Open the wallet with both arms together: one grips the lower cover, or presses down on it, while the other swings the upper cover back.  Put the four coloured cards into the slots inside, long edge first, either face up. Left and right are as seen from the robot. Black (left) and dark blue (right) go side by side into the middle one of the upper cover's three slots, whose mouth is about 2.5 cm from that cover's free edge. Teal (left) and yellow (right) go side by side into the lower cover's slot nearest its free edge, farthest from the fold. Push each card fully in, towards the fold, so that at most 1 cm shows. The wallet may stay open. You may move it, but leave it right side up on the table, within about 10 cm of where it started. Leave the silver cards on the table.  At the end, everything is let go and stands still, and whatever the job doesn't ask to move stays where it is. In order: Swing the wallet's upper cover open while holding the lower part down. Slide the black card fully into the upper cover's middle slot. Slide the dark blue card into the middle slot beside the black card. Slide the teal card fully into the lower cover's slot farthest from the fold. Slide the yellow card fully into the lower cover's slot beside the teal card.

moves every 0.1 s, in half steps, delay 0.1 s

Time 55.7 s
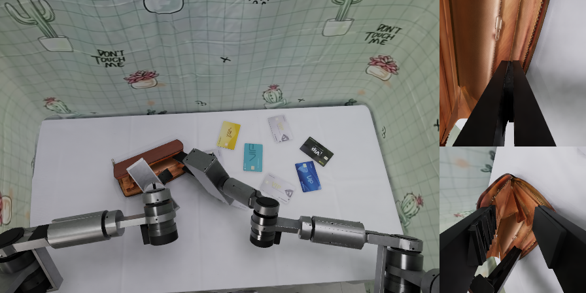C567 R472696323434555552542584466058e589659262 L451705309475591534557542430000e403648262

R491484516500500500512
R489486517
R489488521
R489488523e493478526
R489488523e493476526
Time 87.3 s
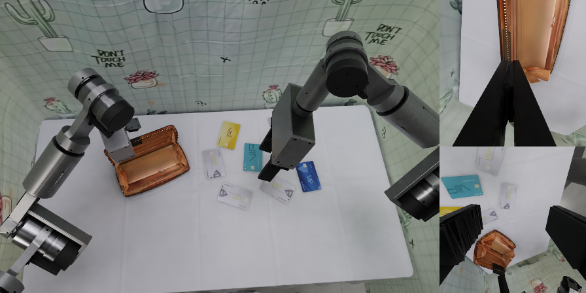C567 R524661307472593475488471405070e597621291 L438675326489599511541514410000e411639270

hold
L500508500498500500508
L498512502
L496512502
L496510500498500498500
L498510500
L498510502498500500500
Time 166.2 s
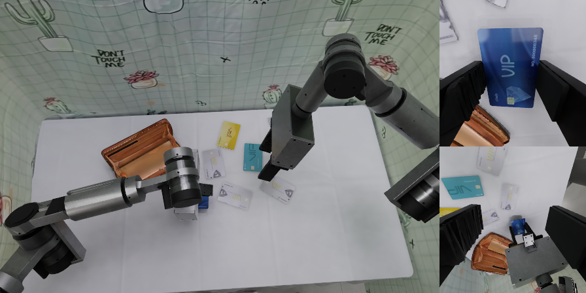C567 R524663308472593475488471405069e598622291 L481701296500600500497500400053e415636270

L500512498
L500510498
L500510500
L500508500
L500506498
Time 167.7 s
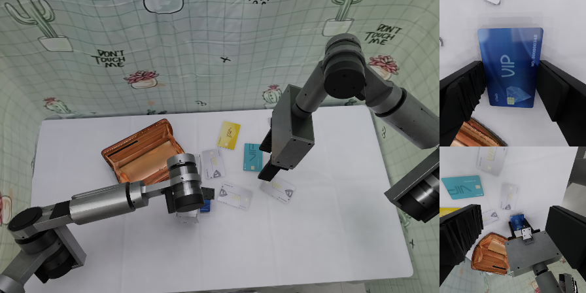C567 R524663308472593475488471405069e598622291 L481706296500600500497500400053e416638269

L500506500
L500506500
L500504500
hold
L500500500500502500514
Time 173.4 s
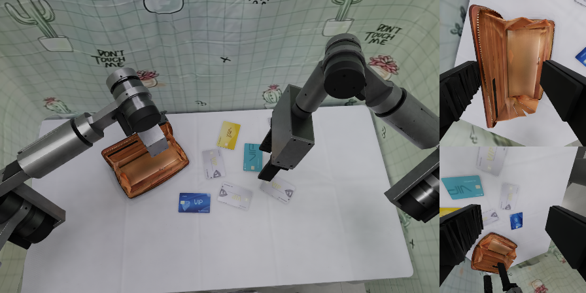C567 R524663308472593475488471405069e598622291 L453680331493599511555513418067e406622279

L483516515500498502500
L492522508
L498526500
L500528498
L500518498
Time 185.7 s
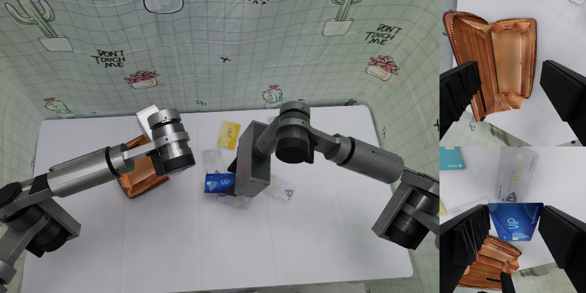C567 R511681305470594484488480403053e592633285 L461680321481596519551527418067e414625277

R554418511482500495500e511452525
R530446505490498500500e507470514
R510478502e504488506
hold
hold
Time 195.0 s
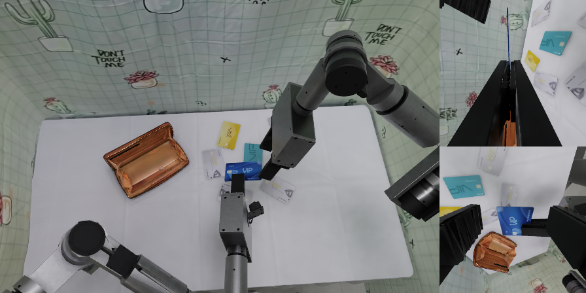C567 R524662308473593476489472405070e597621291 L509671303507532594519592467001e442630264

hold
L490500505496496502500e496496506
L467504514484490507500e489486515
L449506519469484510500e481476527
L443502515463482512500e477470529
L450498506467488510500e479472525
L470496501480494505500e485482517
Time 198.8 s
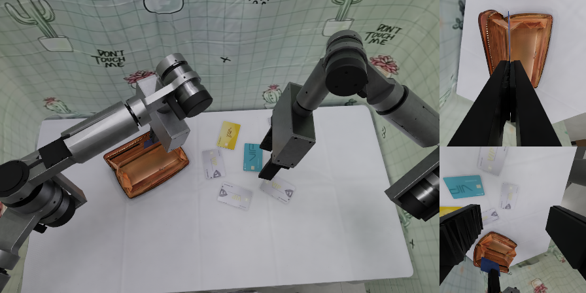C567 R524662308473593476489472405070e597621291 L458675330473596504553518417001e427606279

L498500508500500502500
L496500506
L498500504
L498500504
L498500504
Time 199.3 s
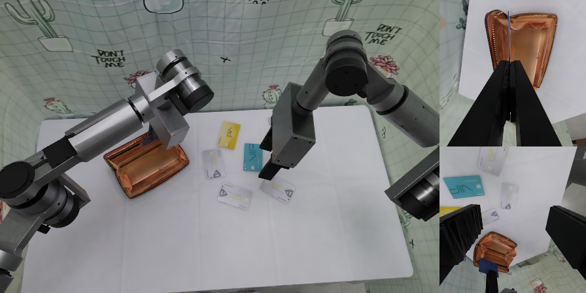C567 R524662308473593476489472405070e597621291 L457675332472596504552519417001e429605279

L498500504498500502500
L498500504e518496493
L498500504
L498500504
L498500504
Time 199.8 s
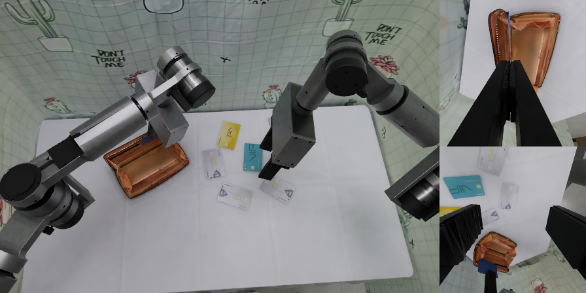C567 R524662308473593476489472405070e597621291 L457675333471596503552518417001e432605278

L498500504
L498500504
L500500504500500502500e520494493
L498500504e524494491
L498498504
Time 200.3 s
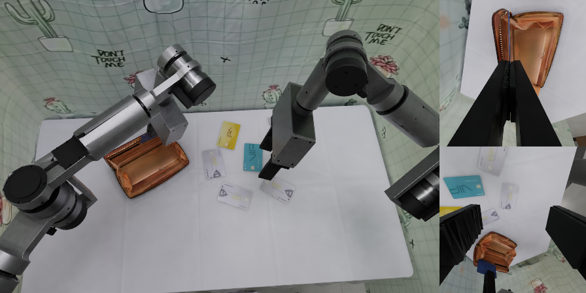C567 R524662308473593476489472405070e597621291 L456675334470595503552519417001e434604277

hold
hold
hold
hold
L500494502498498502500
L498488502
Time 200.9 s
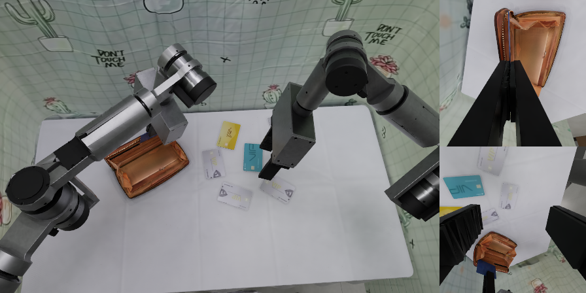C567 R524662308473593476489472405070e597621291 L455675335470595502552518417001e436604276

L498492502e527494485
L494502504e523500487
L498506502498500502500e525498487
L496504502e525496487
L494498506
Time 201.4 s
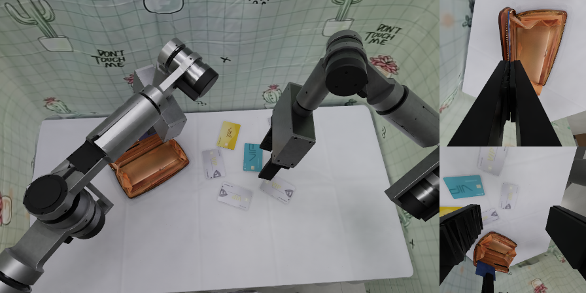C567 R524662308473593476489472405070e597621291 L454675335468595502552519417001e442603273

L498502504
L500504502
L502504500
L502504500
L502506500
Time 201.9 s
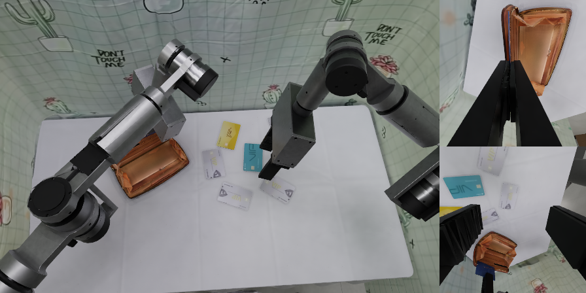C567 R524662308473593476489472405070e597621291 L454675336469595502552519417001e443604273

L502506500
L502504500
L502504500
L502506500
L502506500
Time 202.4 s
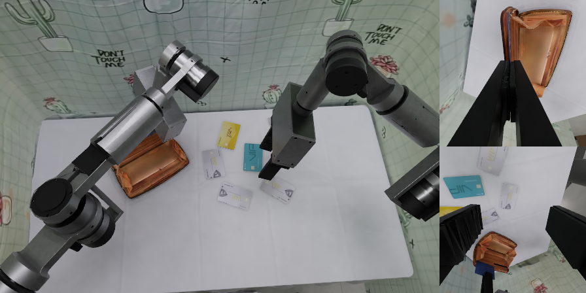C567 R524662308473593476489472405070e597621291 L454676336469595503552519417001e444604272

L504504500
L504504500
L502504500
hold
hold
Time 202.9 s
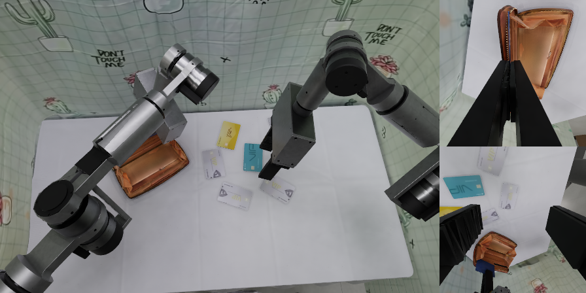C567 R524662308473593476489472405070e597621291 L455677336469595502552519417001e445605272

hold
hold
L498504500502500498500
L498508500502500496500
L496508500504500494500e410536540
L494506498e408536539
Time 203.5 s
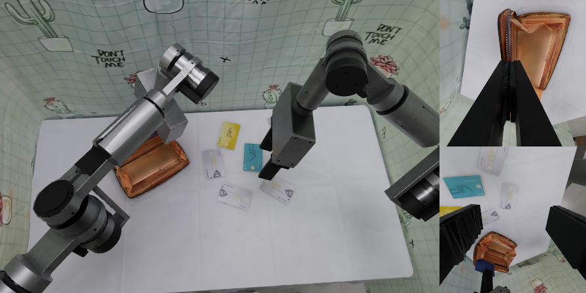C567 R524662308473593476489472405070e597621291 L456677336471596504552519417001e441606273

L490508500502500494500e437526521
L494508500500500492500
L498506500502502492500
L496506500502500494500
L498506500500500494500
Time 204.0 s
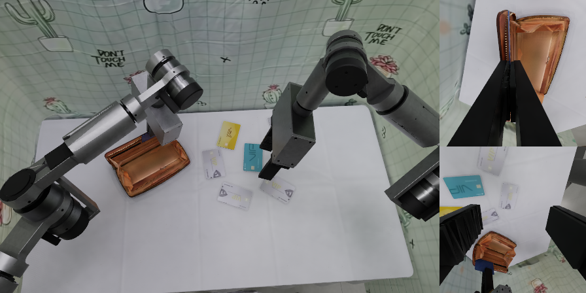C567 R524662308473593476489472405070e597621291 L455679336477597506553518417001e426612278

L498506500500500494500
L498504500
L496504500502500496500
L496504500
L496504500502500496500
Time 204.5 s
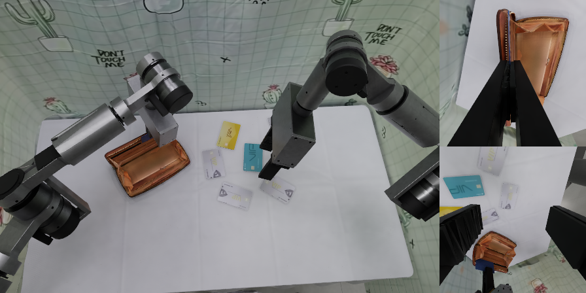C567 R524662308473593476489472405070e597621291 L454680336481598507553516417001e421615279

L498504500
L494506502502500496500
L496504502
L496504500500500496500
hold
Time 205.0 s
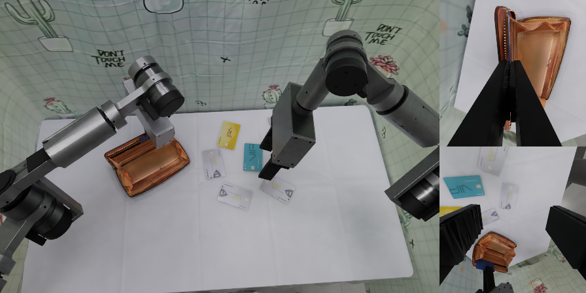C567 R524662308473593476489472405070e597621291 L454681336484598509553516417001e417617279

hold
hold
hold
hold
L500500500500500500509
L500500500500500500509
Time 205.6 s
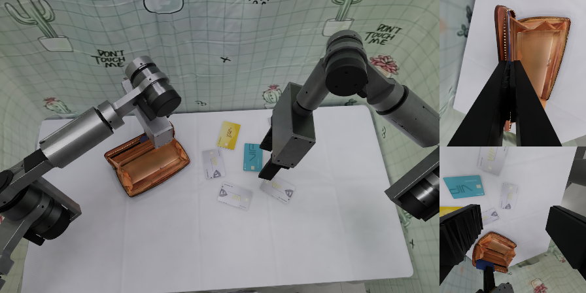C567 R524662308473593476489472405070e597621291 L453681336485598509553516417006e416617279

hold
hold
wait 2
L506490502502500498500
L512480505
L514476505502502500500
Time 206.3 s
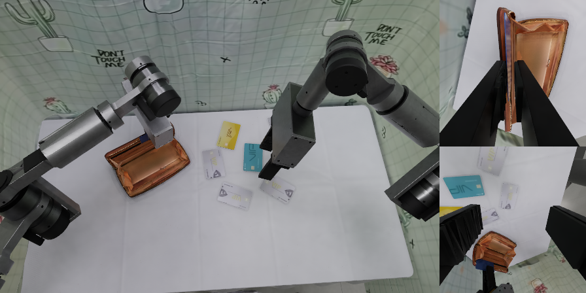C567 R524662308473593476489472405070e597621291 L454680336486599509553516417008e416617280

L516474505
L514476505502502498500
L510484504
L504496502
L502502500
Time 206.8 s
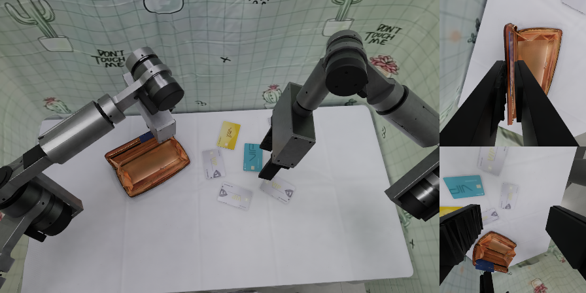C567 R524662308473593476489472405070e597621291 L456675337486598511553517417008e418614280

L500504500
L500504500
L500504500
L500504500
L500504500502502500495
L498504500502502500495
L498506500
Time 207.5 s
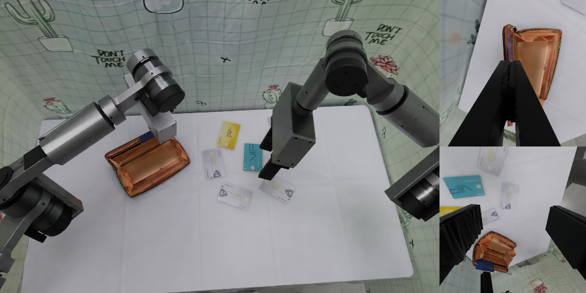C567 R524662308473593476489472405070e597621291 L457676337487598512552517416000e417615280

L500504500
hold
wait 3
L498506502
L498512502
L498512500
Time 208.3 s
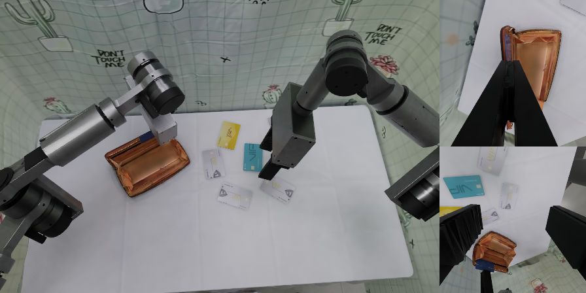C567 R524662308473593476489472405070e597621291 L457678337487598512552517416000e417616280

L498512500
L498510500
L500510498
L500508500
L498508500
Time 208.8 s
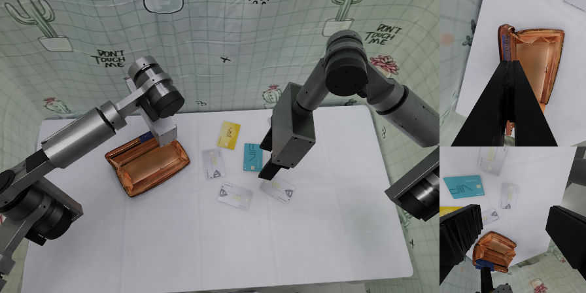C567 R524662308473593476489472405070e597621291 L457680337487598512552517416000e417617279

L498506500
L500506500
L500506500
L500504500
L500504500
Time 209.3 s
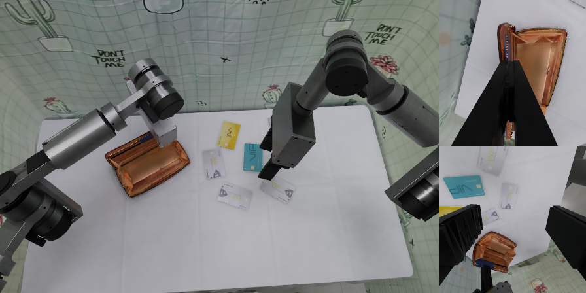C567 R524662308473593476489472405070e597621291 L456682338487598512553517417000e417618279

L498504500
L498506500
L500506500
L500504500
L500504500
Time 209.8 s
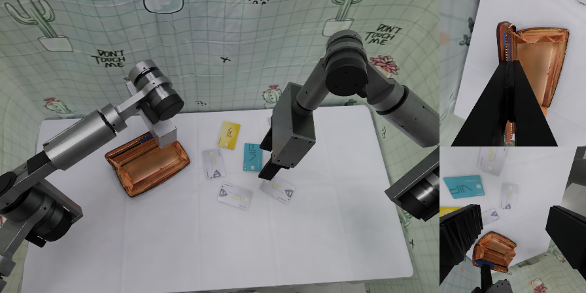C567 R524662308473593476489472405070e597621291 L456683338487598512553517417000e416618279

L500504500
L498506500
L500506500
hold
hold
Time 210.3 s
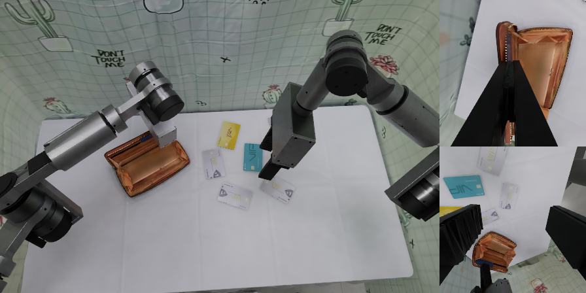C567 R524662308473593476489472405070e597621291 L456684338487598513552518417000e417618279

hold
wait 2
L498508498502498502500
L498516498
L500520498
L500518498502500502500
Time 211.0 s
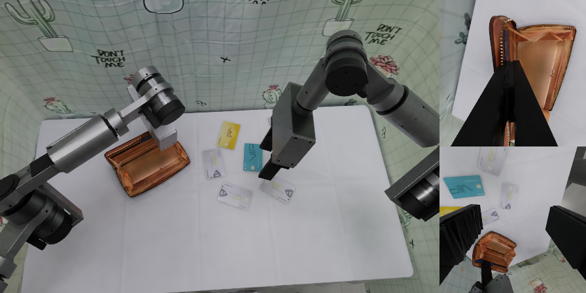C567 R524662308473593476489472405070e597621291 L456687338486598513553518417000e417620278

L504502492
L509484486
L506486492
L505492488502500500500
L507490478504500502500
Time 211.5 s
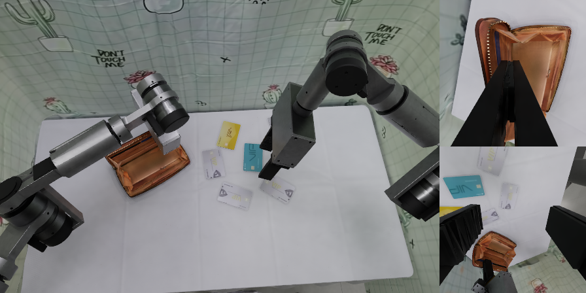C567 R524662308473593476489472405070e597621291 L458686335485598514552520417000e416621278

L509490476504500502500
L507494478504500502500
L505494480504502502500
L505494482504502502500
L502496490
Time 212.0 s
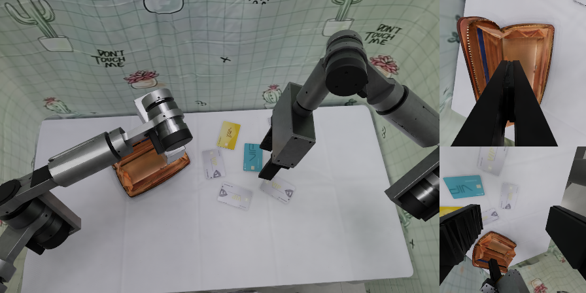C567 R524662308473593476489472405070e597621291 L460683329483597518551524418000e415623277

L504496492
L505496488502500502500
L507496488
L507496488
L502496490502500502500
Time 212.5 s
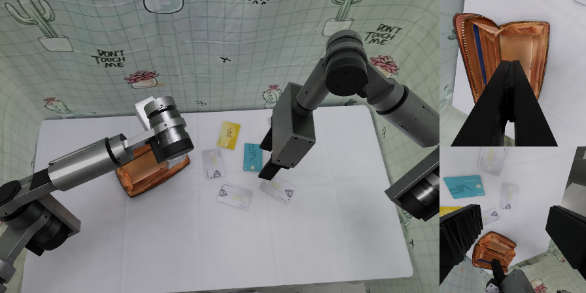C567 R524662308473593476489472405070e597621291 L460682326482596519551526418000e415624277

L504498492
L504498492
L504498492
L502498494502500500500
L502498494
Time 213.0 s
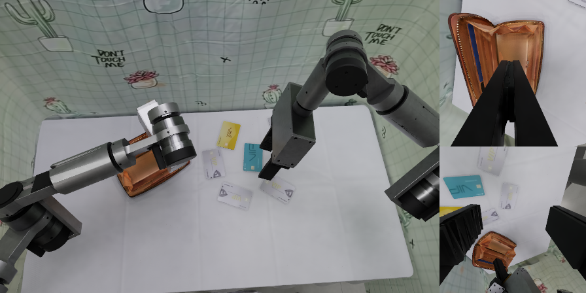C567 R524662308473593476489472405070e597621291 L461681324481596520551527418000e415624277

L502498494
L502498496
L502498496
L502498496502500502500
L502498496
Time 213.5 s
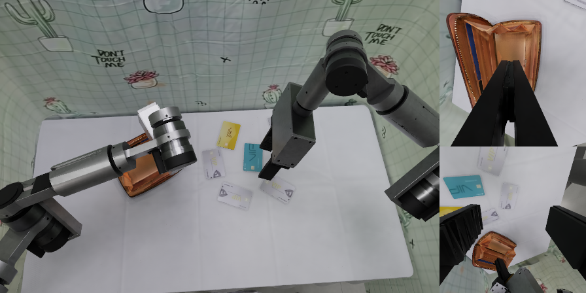C567 R524662308473593476489472405070e597621291 L462681323481596521551528419000e415625277

L502498496
L502498496
L502500496
L502500496
L502498496
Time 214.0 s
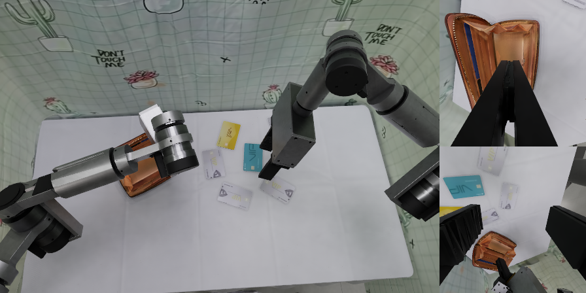C567 R524662308473593476489472405070e597621291 L462681322480596521551529419000e415625276

L502498496
L502498496502500500500
hold
hold
hold
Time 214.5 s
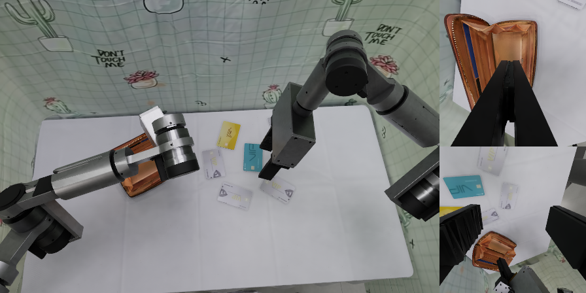C567 R524662308473593476489472405070e597621291 L463680321480595522550529419000e416625276

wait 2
R500504500500502500500e500502500
R500510502500508496500e498506498
R502520506500514492500e492508496
R502528510500520490500e492512494
R501536512503526486500e490516494
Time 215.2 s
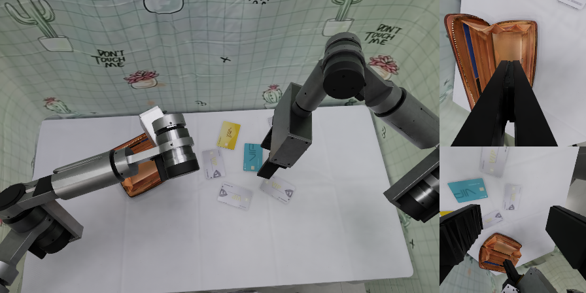C567 R524664310474594479477473407070e596623290 L463680321480595522551529419000e416625276

R501542512503532484500e486520491
R501546514505536484500e487524487
R503550516507538482500e485526487
R503550514507542482500e483528485
R501548514509544484500e485530483
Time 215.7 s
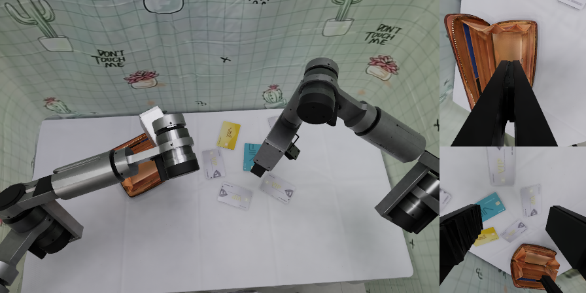C567 R525676314484598490444483419070e593628288 L463680321480595522551529419000e416625276

R501548516513546487500e485530481
R499546516515546489500e485530481
R499542512514546491500e483530479
R497536512514546493500e483530479
R495532512516544495500e483528479
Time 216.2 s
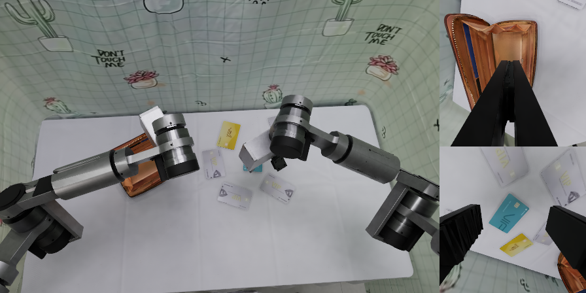C567 R525688319495599510410500456070e588637282 L463680321480595522551529419000e416625276

R494528510518542499500e485528477
R492524508516538501500e487526477
R492520506516536501500e487522479
R492514506516532503500e489520481
R492510504514528505500e491518482
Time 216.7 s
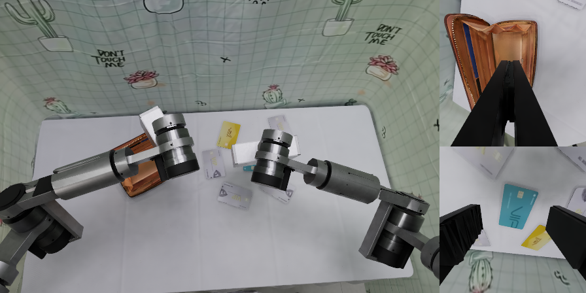C567 R523694323502596527400504493070e584643277 L463680321480595522551529419000e416625276

R492508504512524505500e493516484
R494506502510518504500e495512488
R494504502508512504500e496510492
R496502500504506502500e498506494
Re498502498
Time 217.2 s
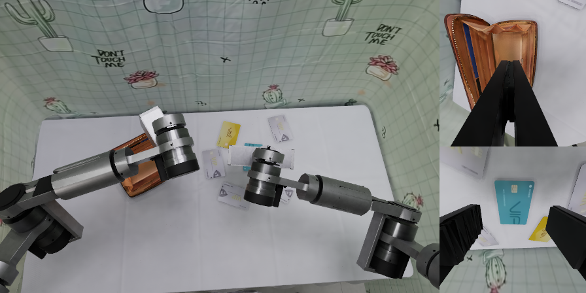C567 R522695323503594535400500509070e583646274 L463680321480595522551529419000e416625276

hold
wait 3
R502510500
R502516500
R502516498
R502514498
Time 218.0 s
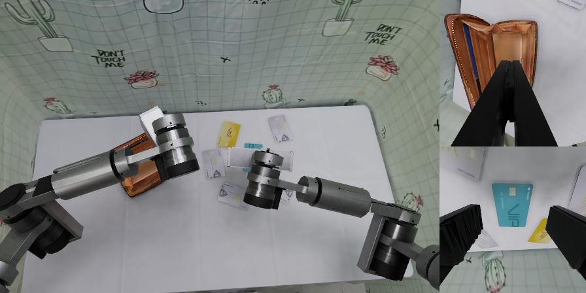C567 R522698323503594535400500509070e583647273 L463680321480595522551529419000e416625276

R502514500e512494509
R502514500e511492513
R504512500
R502508500
R502508500
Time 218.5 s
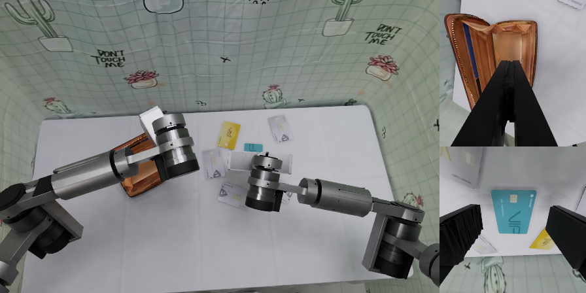C567 R522701323503594535400500508070e585647274 L463680321480595522551529419000e416625276

R500508500
R500508500
R502508498
R502506498e508492508
R500504500e507490510
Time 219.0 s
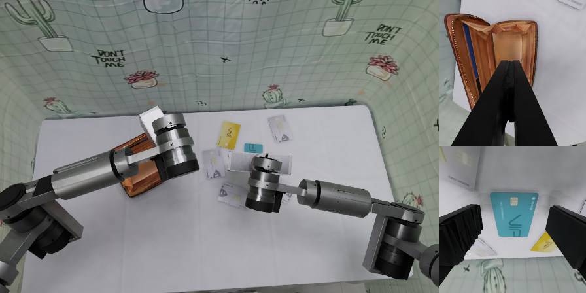C567 R522703322503594534400500509070e585647274 L463680321480595522551529419000e416625276

R504504502
R500504500
R500506500
R502504500
R502504500
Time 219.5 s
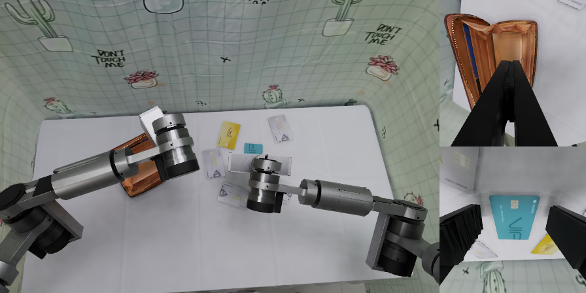C567 R522704323503594535400500509070e586646275 L463680321480595522551529419000e416625276

R500506500
R500504500
R500504500
R500506500500498500500
R502504500e506494508
